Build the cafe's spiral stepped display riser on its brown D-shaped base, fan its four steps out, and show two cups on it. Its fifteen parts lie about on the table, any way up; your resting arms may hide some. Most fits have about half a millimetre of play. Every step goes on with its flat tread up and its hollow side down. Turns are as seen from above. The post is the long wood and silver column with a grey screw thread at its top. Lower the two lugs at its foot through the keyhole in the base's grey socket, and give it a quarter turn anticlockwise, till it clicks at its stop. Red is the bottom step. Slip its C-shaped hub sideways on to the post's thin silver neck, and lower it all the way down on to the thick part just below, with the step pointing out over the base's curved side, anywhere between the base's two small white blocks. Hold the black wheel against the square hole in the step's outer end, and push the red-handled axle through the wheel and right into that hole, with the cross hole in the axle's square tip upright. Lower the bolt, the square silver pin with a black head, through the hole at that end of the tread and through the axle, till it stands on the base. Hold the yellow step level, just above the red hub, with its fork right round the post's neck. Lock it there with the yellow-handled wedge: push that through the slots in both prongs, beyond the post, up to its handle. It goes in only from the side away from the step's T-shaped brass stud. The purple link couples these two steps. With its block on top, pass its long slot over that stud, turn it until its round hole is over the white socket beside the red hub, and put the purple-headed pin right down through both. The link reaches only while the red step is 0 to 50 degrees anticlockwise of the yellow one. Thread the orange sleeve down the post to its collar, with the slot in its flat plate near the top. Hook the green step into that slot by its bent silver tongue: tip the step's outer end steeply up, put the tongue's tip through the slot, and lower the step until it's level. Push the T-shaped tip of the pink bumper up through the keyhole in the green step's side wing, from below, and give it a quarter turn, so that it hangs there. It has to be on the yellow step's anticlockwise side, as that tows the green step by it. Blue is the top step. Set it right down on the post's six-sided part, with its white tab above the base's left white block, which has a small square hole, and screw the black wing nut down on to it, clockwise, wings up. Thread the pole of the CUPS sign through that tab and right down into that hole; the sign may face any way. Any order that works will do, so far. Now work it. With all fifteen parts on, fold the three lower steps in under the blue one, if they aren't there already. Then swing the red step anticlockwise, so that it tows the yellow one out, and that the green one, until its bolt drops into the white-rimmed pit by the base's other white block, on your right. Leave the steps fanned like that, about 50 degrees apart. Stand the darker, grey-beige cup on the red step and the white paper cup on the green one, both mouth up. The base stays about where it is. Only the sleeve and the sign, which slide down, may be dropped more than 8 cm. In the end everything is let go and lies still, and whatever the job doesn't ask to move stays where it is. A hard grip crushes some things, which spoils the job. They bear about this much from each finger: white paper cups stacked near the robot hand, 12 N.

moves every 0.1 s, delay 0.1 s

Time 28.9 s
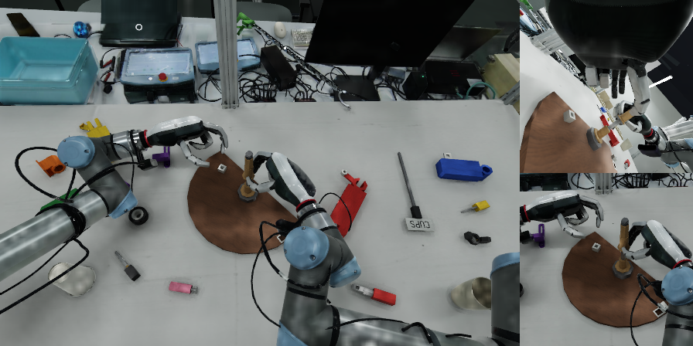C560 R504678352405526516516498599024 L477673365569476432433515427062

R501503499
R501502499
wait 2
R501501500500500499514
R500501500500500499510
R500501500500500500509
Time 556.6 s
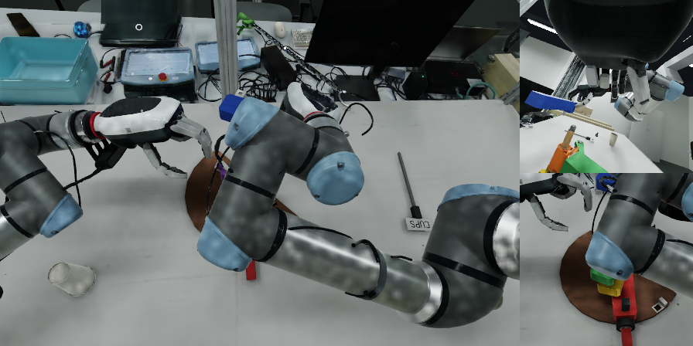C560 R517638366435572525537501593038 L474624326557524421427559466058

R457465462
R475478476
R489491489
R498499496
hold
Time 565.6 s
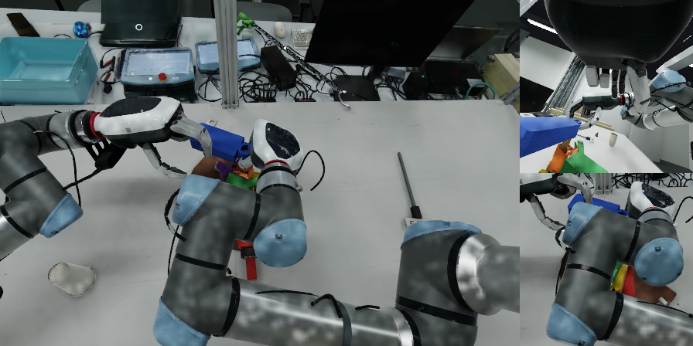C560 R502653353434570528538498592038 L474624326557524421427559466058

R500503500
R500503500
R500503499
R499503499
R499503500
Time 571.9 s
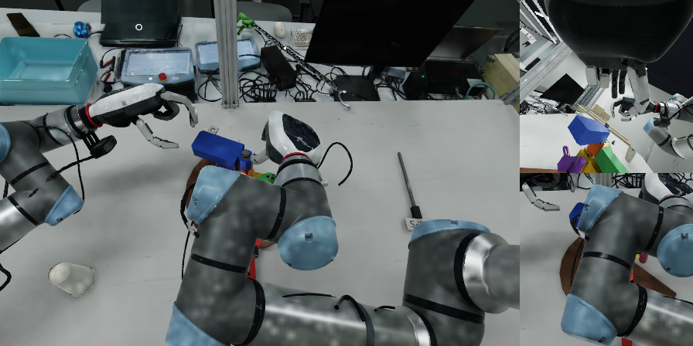C560 R509642350434570528538499592045 L461635357577501437443543430058

L473513539490488499500
L493503511498497499500
hold
hold
hold
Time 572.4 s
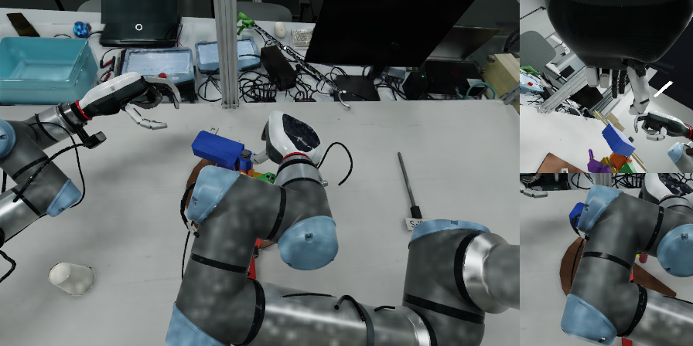C560 R509642350434570528538499592045 L451640373586492449455534418058

hold
R510482509498494497500
R521465518496489494500
R530450525495485491494
R531452525495485491494
R530451525495484491495
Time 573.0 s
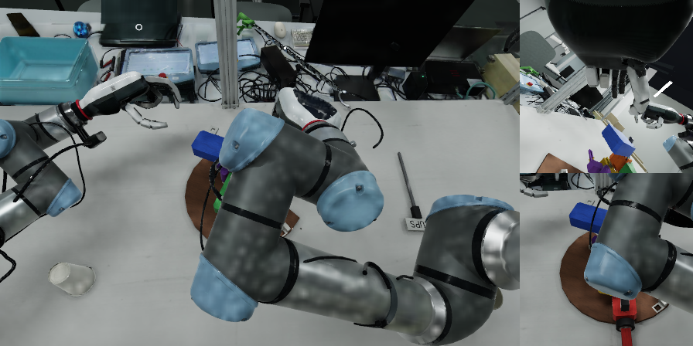C560 R517630356437576516526501597045 L451640373586492449455534418058

R529449525495484492500
R528450525495485492500
R528449525495485492500
R518468517497490495500
R508485507499495498500
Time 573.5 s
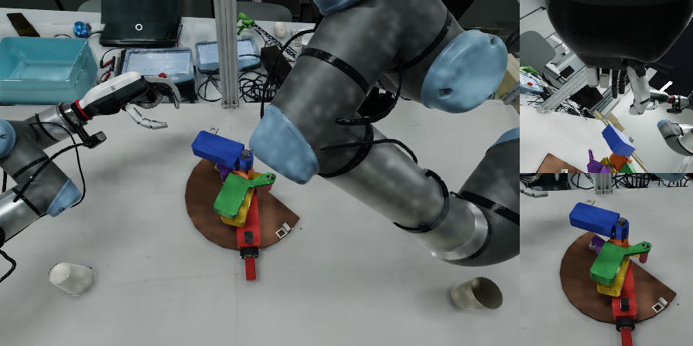C560 R530609367446584496503507600044 L451640373586492449455534418058

hold
hold
hold
hold
hold
R500502500
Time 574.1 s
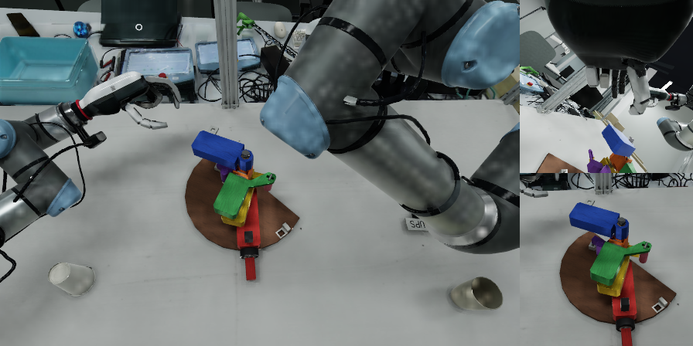C560 R531607368446584494501507600044 L451640373586492449455534418058

R502508503500498499500
R504516506500496498500
R508526509500493496500
R513533512501491496500
R518540515501489495500
R522546516502487494500
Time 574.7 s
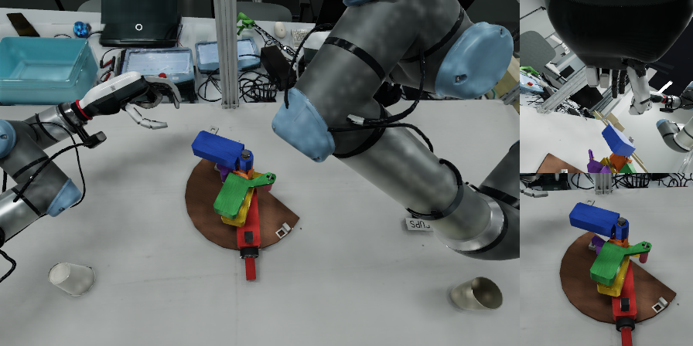C560 R533617371451586490492507599044 L451640373586492449455534418058

R526551516502485493500
R532556515503483493500
R538559514504481492500
R544561513506480492500
R549562510507479491500
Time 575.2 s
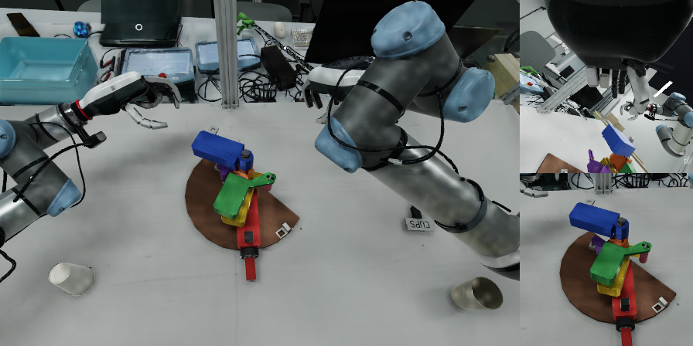C560 R546641377464592483467504594044 L451640373586492449455534418058

R554563507507478491500
R558561502508477491500
R563559498510476491500
R566556493511476491500
R569552489512476491500
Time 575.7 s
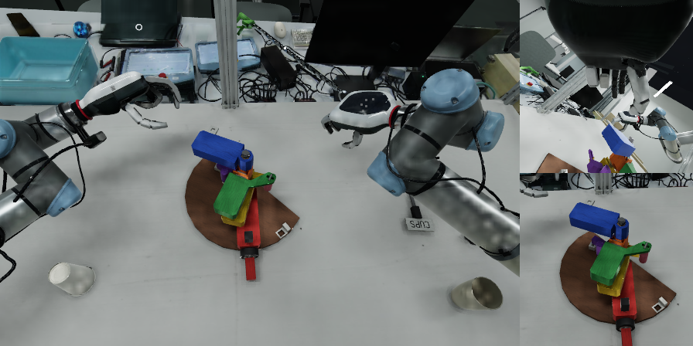C560 R570669378483597486436500577044 L451640373586492449455534418058

R569547484512476492500
R570542478513477492500
R569538473514477492500
R567533470514478493500
R564527467514478494500
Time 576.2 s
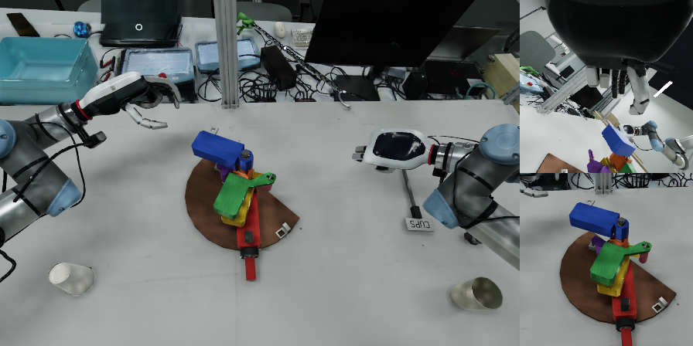C560 R600689369498600503412497547044 L451640373586492449455534418058

R560522465513480494500
R556517463513481495500
R550513463513483495500
R545510464512484496500
R538507466511486497500
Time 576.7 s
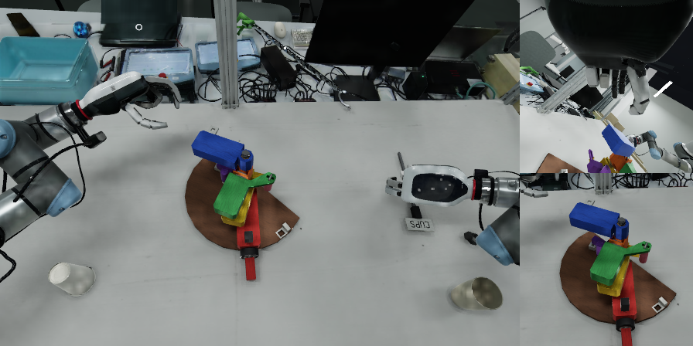C560 R625698353502597523402498518044 L451640373586492449455534418058

R532504470509488498500
R526502475507491498500
R519501482505494498500
R512500489503496499500
R506500495
